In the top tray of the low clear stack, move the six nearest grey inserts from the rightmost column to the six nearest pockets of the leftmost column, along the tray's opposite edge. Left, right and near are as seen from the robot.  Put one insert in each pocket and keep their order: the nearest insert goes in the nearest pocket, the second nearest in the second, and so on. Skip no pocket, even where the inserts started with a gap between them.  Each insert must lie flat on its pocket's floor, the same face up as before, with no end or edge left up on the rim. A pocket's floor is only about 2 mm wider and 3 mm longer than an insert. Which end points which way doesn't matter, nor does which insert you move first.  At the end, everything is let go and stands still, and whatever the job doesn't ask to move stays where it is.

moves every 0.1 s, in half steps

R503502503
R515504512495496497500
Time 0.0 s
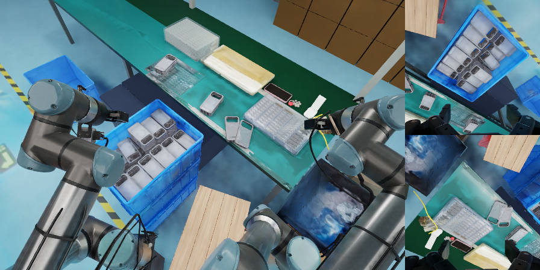C556 R607660364500587549400498503087 L429660371504588548400501506087

R534512526488492496500
R556522547478484493500
R578534569471478489500
R595552593462470488500
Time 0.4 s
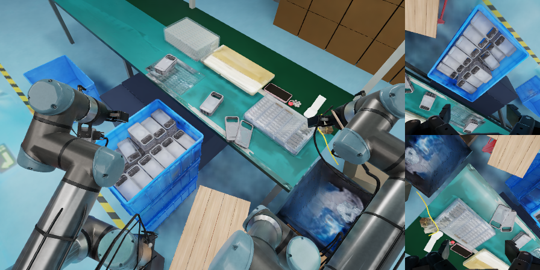C556 R611662368500590544400500499087 L429660371504588548400501506087

R609574615455464486500
R615600639449458481500
R615628659445452481500
R610658676442448478500
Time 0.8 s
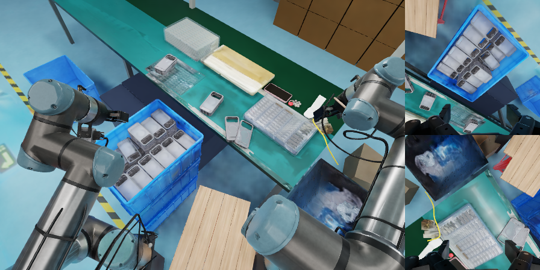C556 R626673384501597523402505481087 L429660371504588548400501506087

R581630639456458483500
R571650647456456481500
R560670651454454482500
R553698662451450479500
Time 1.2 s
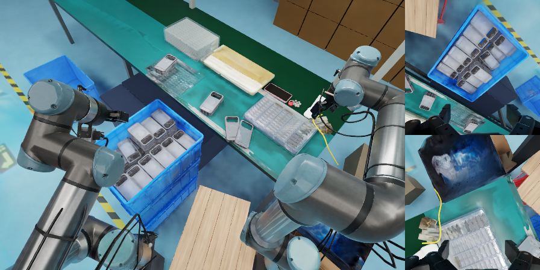C556 R636691402506600504408507462087 L429660371504588548400501506087

R537662627461460484500
R526676626461458484500
R515682619461458484500
R508690616461456484500
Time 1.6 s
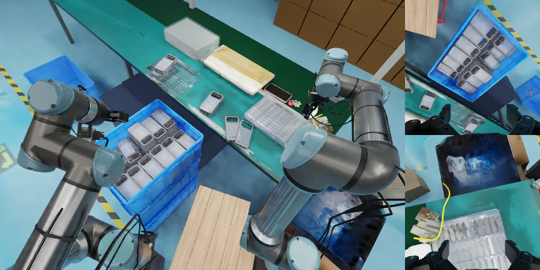C556 R639710416513599490415505447087 L429660371504588548400501506087

R501686608463458485500
R496664588468464486500
R495626565477472489500
R495584542485482492500
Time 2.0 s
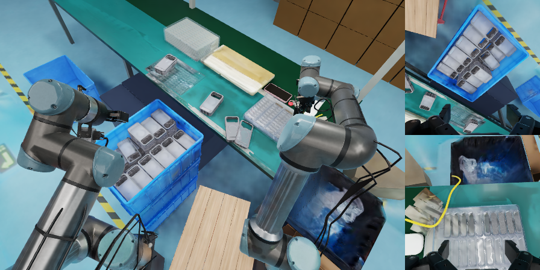C556 R639732429522595477426501432087 L429660371504588548400501506087

R496550525492490496500
R498526513495494497500
R498512507
R499506504
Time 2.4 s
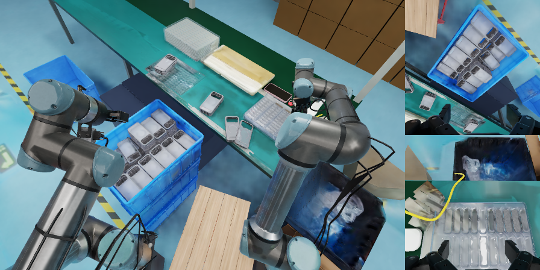C556 R639737431524594476429500430087 L429660371504588548400501506087

hold
hold
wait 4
R523520480
R560560442
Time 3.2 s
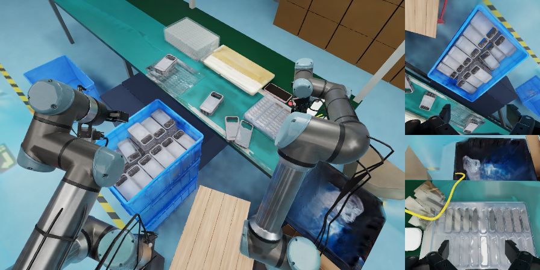C556 R639737431524594475429500429087 L429660371504588548400501506087

R578580419
R570566428
R550546447
R527524468
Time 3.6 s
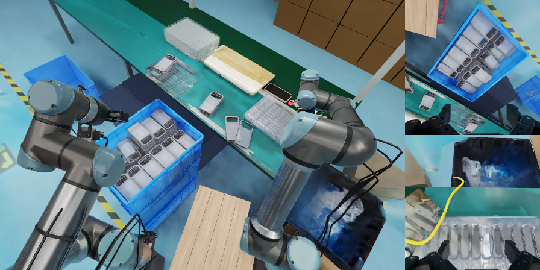C556 R647746423524594475429500429087 L429660371504588548400501506087

R514510485
R508504491
R505500496
hold
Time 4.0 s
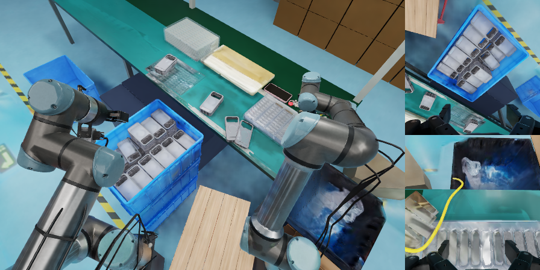C556 R649748421524594475429500429087 L429660371504588548400501506087

hold
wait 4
R489492512
R466474543
R429448583
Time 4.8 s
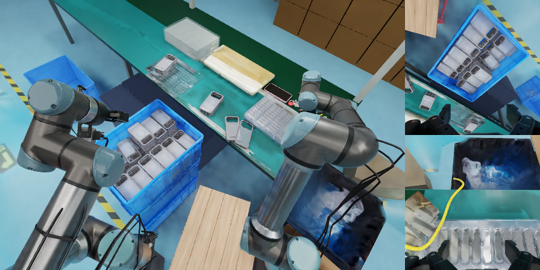C556 R648746423525594476429500430087 L429660371504588548400501506087

R386422619
R344398644
R310380649
R344404612
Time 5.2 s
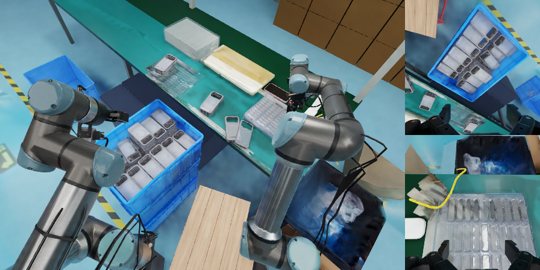C556 R632734439525594476429500430087 L429660371504588548400501506087

R336406596
R348416575
R371430556
R407452536
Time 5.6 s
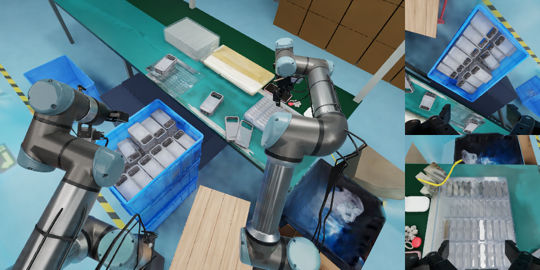C556 R614723449525594476429500430087 L429660371504588548400501506087

R441472520
R467488509
R483496506
R491502503
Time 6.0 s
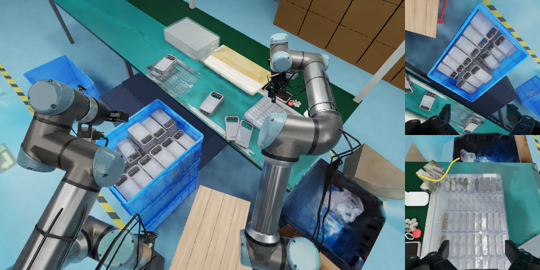C556 R609720451525594476429500430087 L429660371504588548400501506087

R494504502
R496504501
R498504501
hold
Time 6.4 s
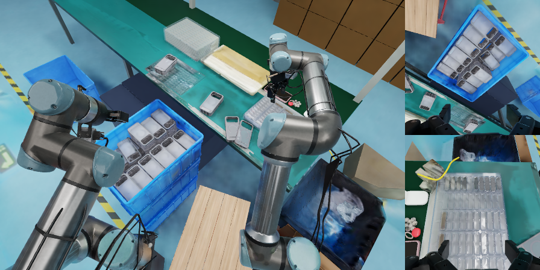C556 R608721451524594475429500430087 L429660371504588548400501506087

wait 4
R515508495
R551528483
R598556460
R648582431
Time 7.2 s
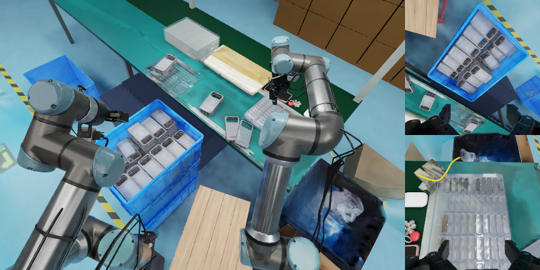C556 R613725449524594475429500430087 L429660371504588548400501506087

R683606398
R698622367
R654596387
R642592376
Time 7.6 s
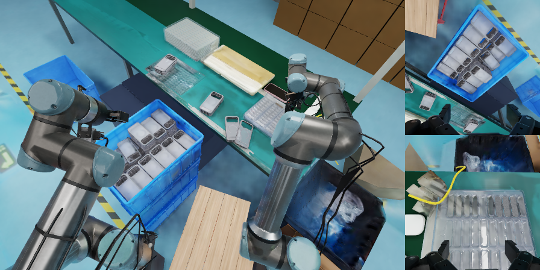C556 R635738436524594475429500430087 L429660371504588548400501506087

R619580377
R595566394
R567544423
R540526450
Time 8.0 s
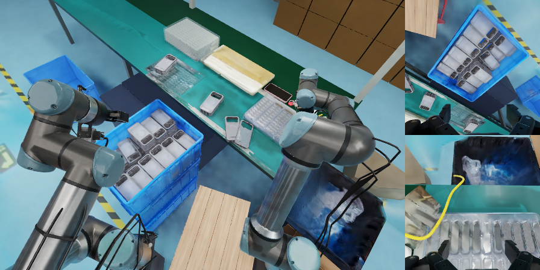C556 R647747424524594475429500430087 L429660371504588548400501506087

R523512473
R510504486
R506498494
R503496497
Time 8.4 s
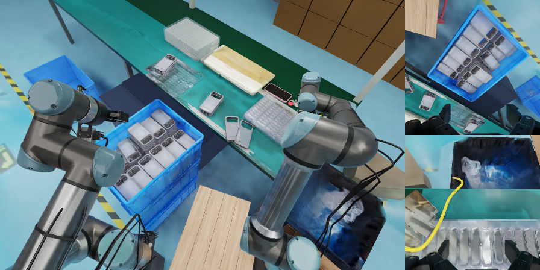C556 R648748422524594475429500430087 L429660371504588548400501506087

R502496499
hold
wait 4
R493494511
R474480534
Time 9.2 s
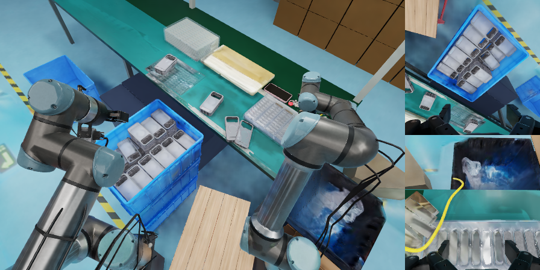C556 R649747421524594475429500430087 L429660371504588548400501506087

R443458570
R406436604
R368412627
R336394638
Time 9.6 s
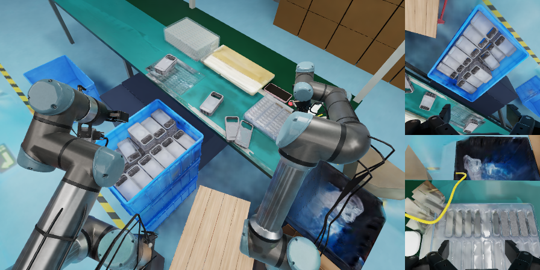C556 R639739433525594476429500430087 L429660371504588548400501506087

R315386632
R309388615
R323400589
R359424563
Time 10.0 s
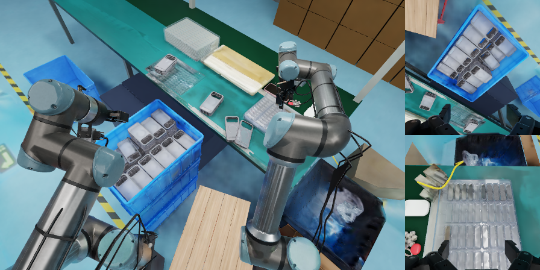C556 R618726447525594476429500430087 L429660371504588548400501506087

R405450537
R443474519
R470488510
R485498505
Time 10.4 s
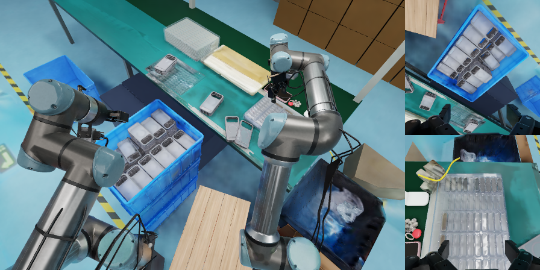C556 R609721451525594476429500430087 L429660371504588548400501506087

R492502503
R496504501
R497504499
R497504499
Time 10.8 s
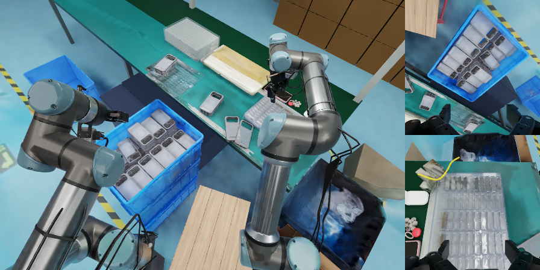C556 R608721451524594475429500430087 L429660371504588548400501506087

hold
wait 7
R512504498
R540520488
R583544470
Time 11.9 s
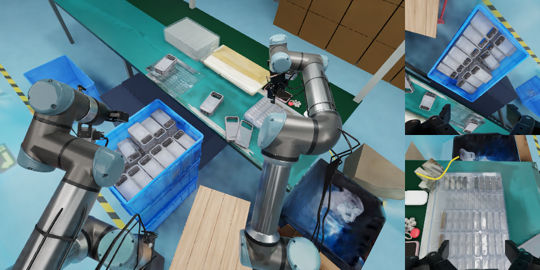C556 R610723451524594475429500430087 L429660371504588548400501506087

R627570444
R662592416
R682608388
R683614366
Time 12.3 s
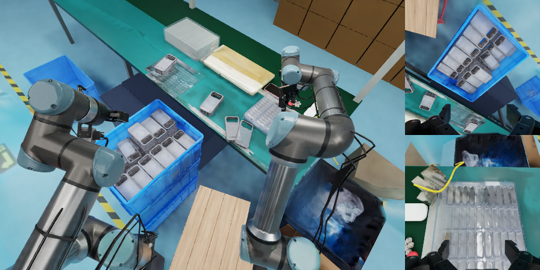C556 R627733442524594475429500430087 L429660371504588548400501506087

R670610354
R642596359
R606574384
R568548420
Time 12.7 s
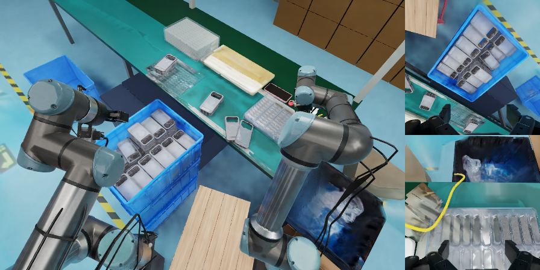C556 R644744427524594475429500430087 L429660371504588548400501506087

R538526451
R521512474
R511504488
R506500494
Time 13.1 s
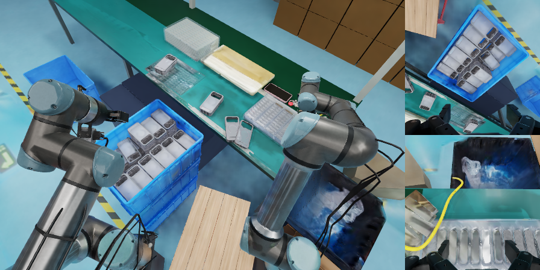C556 R648748422524594475429500430087 L429660371504588548400501506087

R503498497
hold
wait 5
R492494513
R468476543
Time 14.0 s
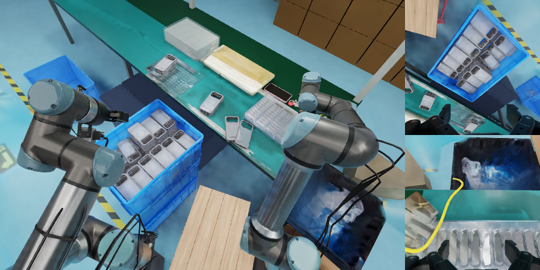C556 R649747422524594475429500430087 L429660371504588548400501506087

R431448583
R387422621
R342396644
R310380649
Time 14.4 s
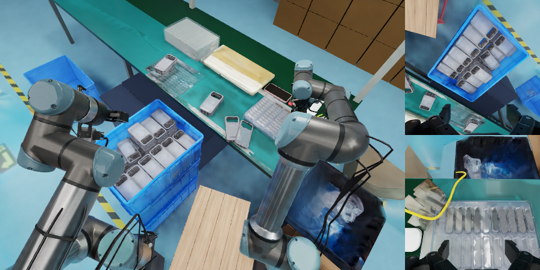C556 R640740432525594476429500430087 L429660371504588548400501506087

R344404612
R336406596
R348416575
R371430556
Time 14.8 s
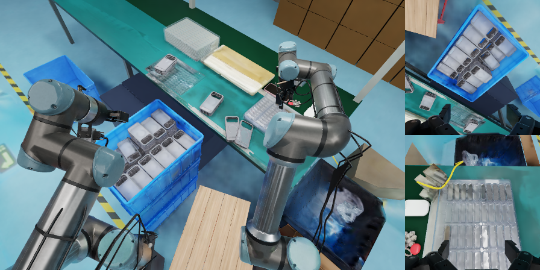C556 R618726447525594476429500430087 L429660371504588548400501506087

R407452536
R441472520
R468488511
R483496506
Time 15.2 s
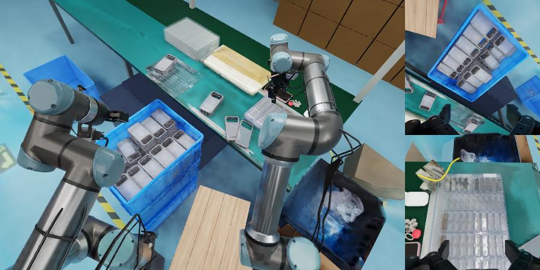C556 R609721451525594476429500430087 L429660371504588548400501506087

R491500503
R494502502
R498504501
hold
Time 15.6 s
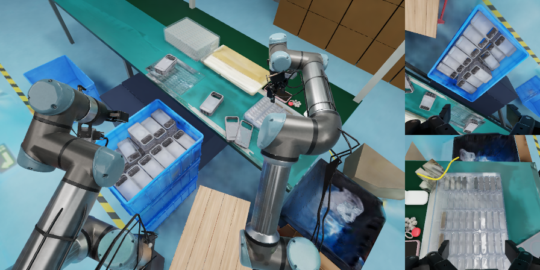C556 R608721451524594475429500430087 L429660371504588548400501506087

hold
hold
hold
hold
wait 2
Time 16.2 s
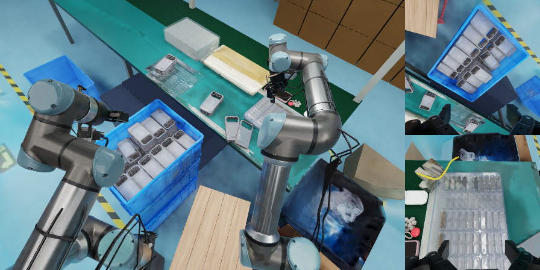C556 R608721451524594475429500430087 L429660371504588548400501506087

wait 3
R513504496
R547524484
R597554461
R646584432
R683610398
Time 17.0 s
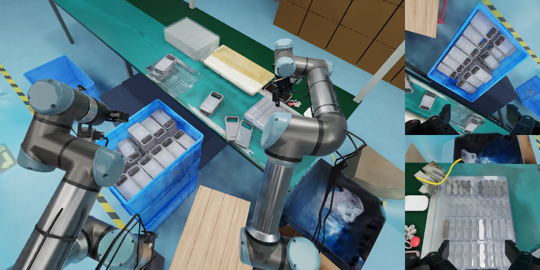C556 R618727447524594475429500430087 L429660371504588548400501506087

R698626367
R654600387
R641596374
R617584378
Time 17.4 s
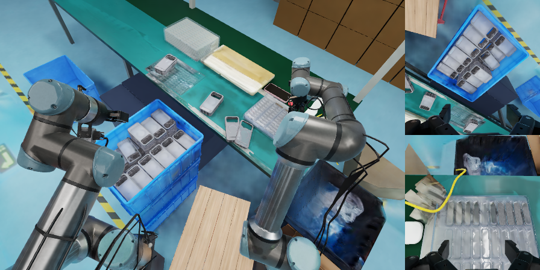C556 R639740433524594475429500430087 L429660371504588548400501506087

R595570394
R565548423
R538530451
R521516474
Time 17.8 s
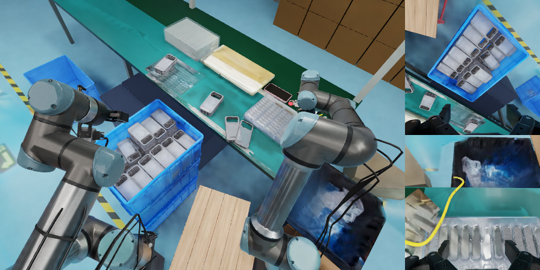C556 R648747423524594475429500430087 L429660371504588548400501506087

R510508486
R504502494
hold
hold
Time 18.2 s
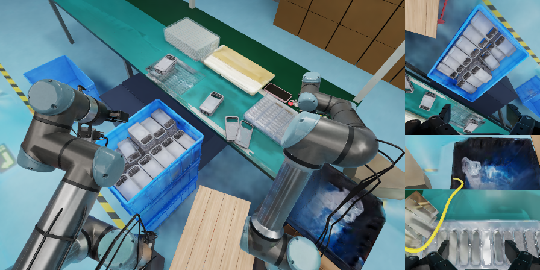C556 R649747421524594475429500430087 L429660371504588548400501506087

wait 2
R491494511
R468476543
R431448583
R385420621
R342396644
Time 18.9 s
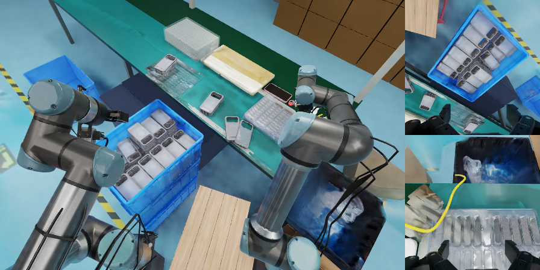C556 R642742430525594476429500430087 L429660371504588548400501506087

R310380649
R342404613
R336404596
R348414575
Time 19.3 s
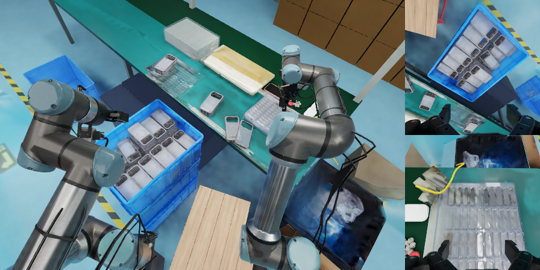C556 R625730444525594476429500430087 L429660371504588548400501506087

R369428557
R405450538
R439472521
R468488511
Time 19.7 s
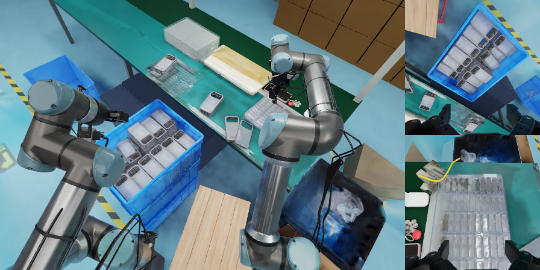C556 R610721451525594476429500430087 L429660371504588548400501506087

R482496504
R491500503
R494502502
R496504501
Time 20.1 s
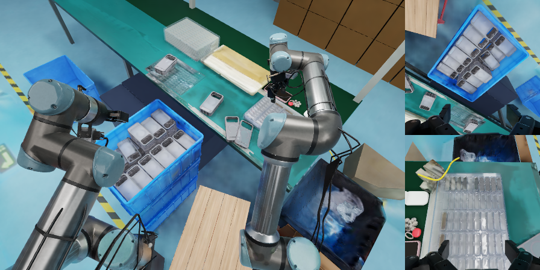C556 R609720451525594476429500430087 L429660371504588548400501506087

R498504501
hold
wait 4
R511506496
R542522486
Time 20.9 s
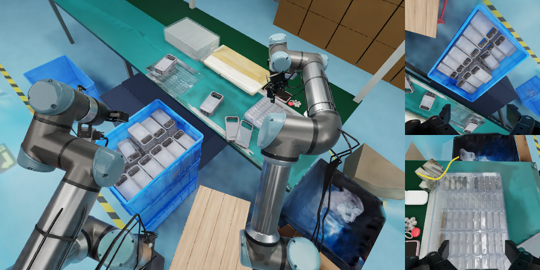C556 R608722451524594475429500430087 L429660371504588548400501506087

R582546468
R627570444
R662590416
R682608388
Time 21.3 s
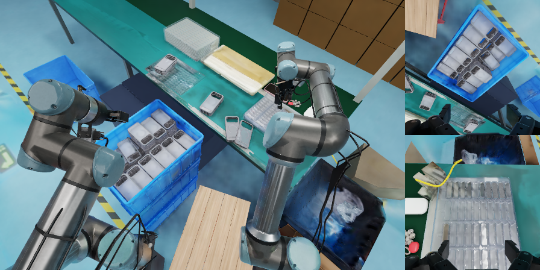C556 R621730445524594475429500430087 L429660371504588548400501506087

R683614366
R670610354
R642594359
R606572384
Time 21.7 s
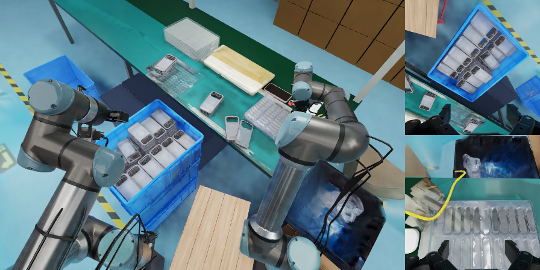C556 R640742431524594475429500430087 L429660371504588548400501506087

R568546420
R541524452
R521510476
R511502488
